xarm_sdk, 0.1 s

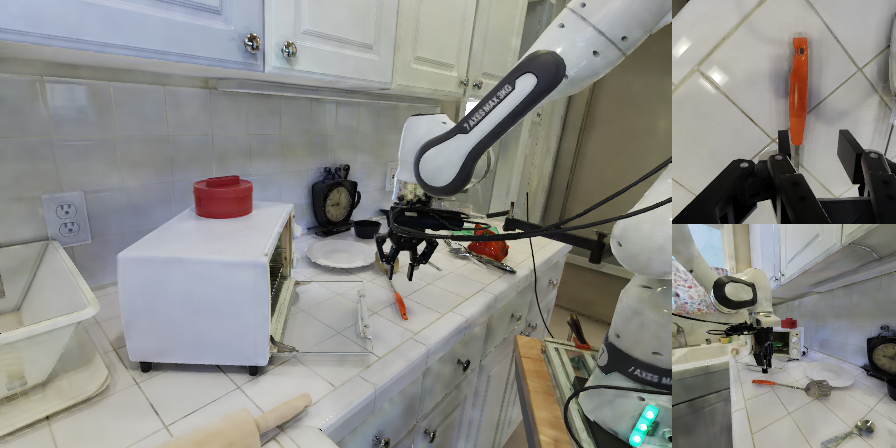R 423 -107 75, 6 -3 -100, 93 37 4, 40. Camera 332 655 418, 29 -91 -29, -95 -32 4
arm.set_servo_cartesian([423.2, -106.7, 74.5, 177.7, 2.6, 111.8])
arm.set_gripper_position(388)

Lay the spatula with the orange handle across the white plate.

arm.set_servo_cartesian([414.2, -106.8, 72.9, 179.9, 1.9, 111.7])
arm.set_gripper_position(393)
